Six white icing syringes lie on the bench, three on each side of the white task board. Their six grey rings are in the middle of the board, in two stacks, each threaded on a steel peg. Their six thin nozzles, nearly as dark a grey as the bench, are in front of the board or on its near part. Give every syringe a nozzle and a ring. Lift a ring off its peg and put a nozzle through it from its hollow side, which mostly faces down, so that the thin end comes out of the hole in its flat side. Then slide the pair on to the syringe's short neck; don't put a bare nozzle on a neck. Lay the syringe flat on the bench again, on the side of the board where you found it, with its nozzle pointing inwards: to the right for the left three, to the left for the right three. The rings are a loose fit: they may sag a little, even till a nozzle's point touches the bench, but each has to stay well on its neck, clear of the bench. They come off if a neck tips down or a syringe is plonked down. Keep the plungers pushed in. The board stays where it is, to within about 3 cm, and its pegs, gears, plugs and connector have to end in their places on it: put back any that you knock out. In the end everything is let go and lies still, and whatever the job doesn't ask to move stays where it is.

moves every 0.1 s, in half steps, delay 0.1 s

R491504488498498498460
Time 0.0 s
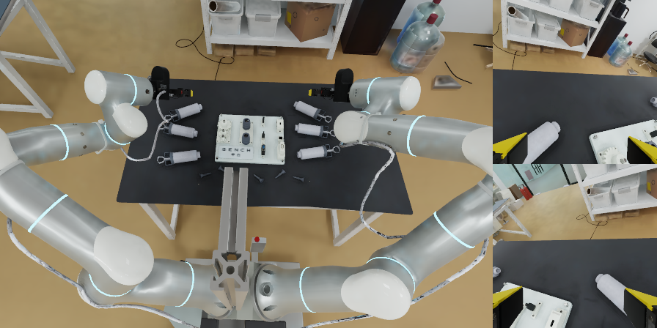C560 R576708449451563560587539531085e639617318 L443714452551566556586464464085e354635328

R483508477494494494460
R468516458489488491460
R459516448487486487479
R461516452489488489491
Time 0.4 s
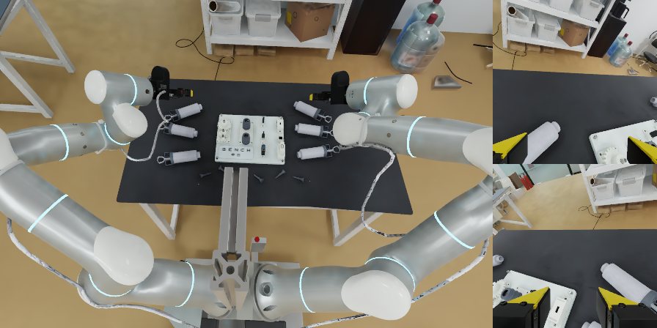C560 R572711444451568554587536533036e637615317 L443714452551566556586464464085e354635328

R461514452489488489500
R461520444487488487500
R455518442487486485500
R453520438487484485500
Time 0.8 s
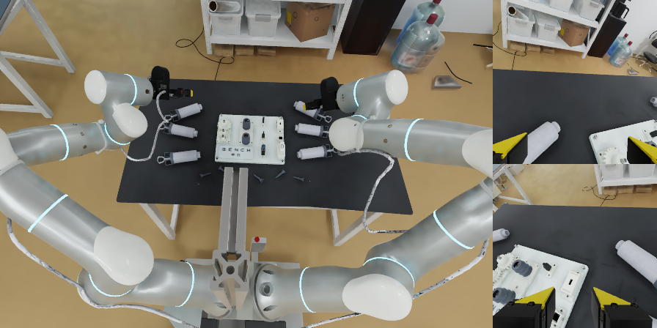C560 R564714434453577543587532538031e633611314 L443714452551566556586464464085e354635328

R455520442489486485500
R455522440489486485500
R453524438487484483500
R453522440487484483500
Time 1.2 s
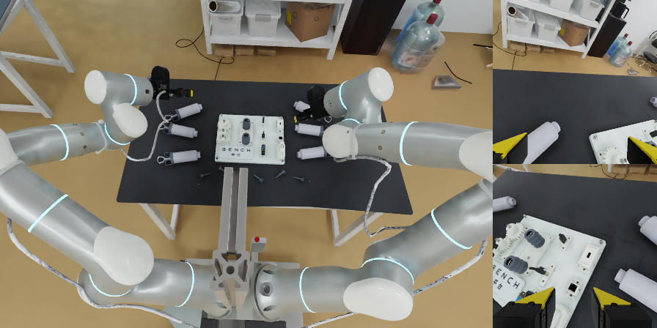C560 R555719422458585532586526544031e629607312 L443714452551566556586464464085e354635328

R451518443489484485500
R451518441491484484500
R449520439491484482500
R449520439491484482500
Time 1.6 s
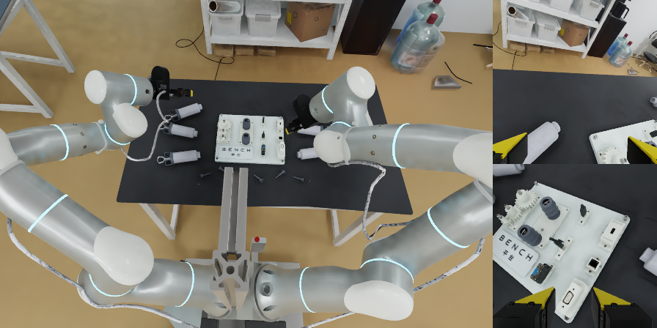C560 R547723411465592521584520550031e623604310 L443714452551566556586464464085e354635328

R449520441491484482500
R449520439491484482500
R449520439493482480500
R449520439493482480500
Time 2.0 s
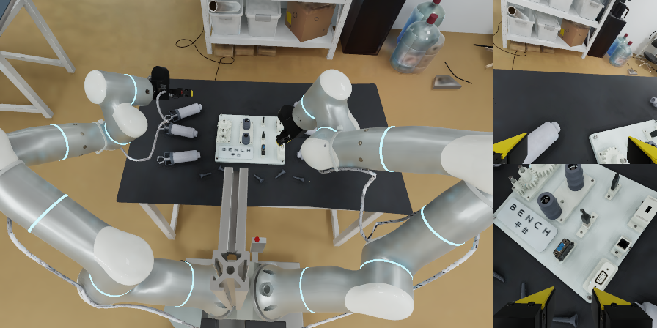C560 R538727400475596511581514557031e615602310 L443714452551566556586464464085e354635328

R447520439493484480500
R447518441493484482500
R449518445495484482500
R455518452497486484500
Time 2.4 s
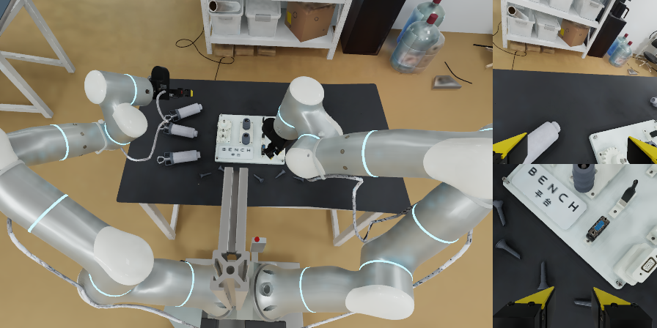C560 R530731388488599504576507564031e606600310 L443714452551566556586464464085e354635328

R462516458497486486500
R470512468497490490500
R475514477498494492500
R483516481498494494500
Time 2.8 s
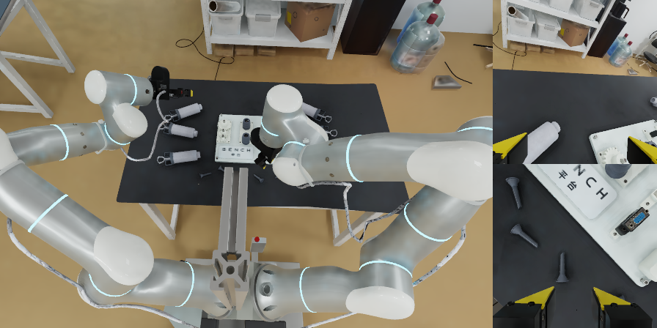C560 R524735381496600501572502570031e598599310 L443714452551566556586464464085e354635328

R487516485500496496500
R489512489500496496500
R491512488498496496500
R491510490
